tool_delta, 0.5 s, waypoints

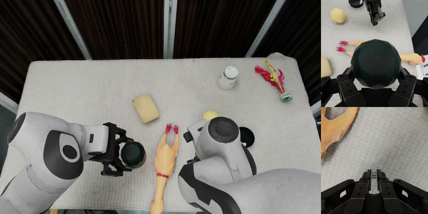R 145 837 153, 1 100 -3, 89 1 45, 10. L -95 713 148, 61 79 -1, -1 0 -100, 69. Camera 886, 0 92 40, 100 0 0

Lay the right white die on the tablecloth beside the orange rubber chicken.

R488469511500505501490 L500500500500499500460
